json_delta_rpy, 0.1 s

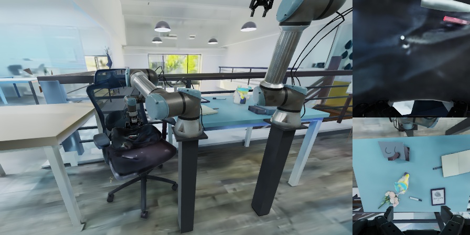R 350 -262 664, 29 -3 -96, 2 100 -3, 87. L 599 660 -225, 17 2 -99, -18 98 -1, 88. Camera -661 506 350, 92 -18 -34, -19 -98 0

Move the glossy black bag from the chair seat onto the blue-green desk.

{"right": {"grip": 1.00}, "left": {"position": {"x": -1.5, "y": -0.3, "z": 0.3}, "rotation": {"roll": 0.0, "pitch": 0.1, "yaw": 0.1}}}
